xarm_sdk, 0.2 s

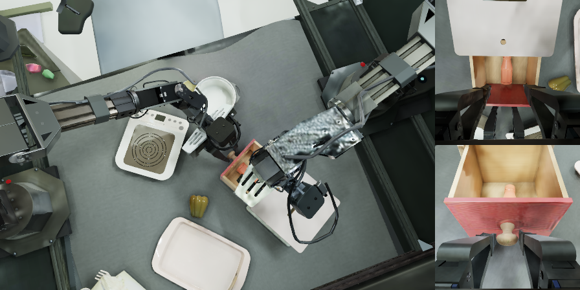R 36 66 59, 66 39 -64, 49 -87 -1, 25. L 107 100 146, -1 0 -100, 50 -86 0, 43. Camera 150 -3 756, -21 6 -98, 33 95 -1
right.set_servo_cartesian([36.3, 65.9, 59.1, -178.7, -50.3, 28.6])
right.set_gripper_position(338)
left.set_servo_cartesian([107.3, 100.0, 145.6, -179.8, 0.4, 30.2])
left.set_gripper_position(576)

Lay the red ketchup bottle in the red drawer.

right.set_servo_cartesian([36.4, 65.9, 59.0, -178.7, -50.3, 28.5])
right.set_gripper_position(0)
left.set_servo_cartesian([128.3, 98.9, 151.9, -180.3, 0.6, 32.7])
left.set_gripper_position(709)
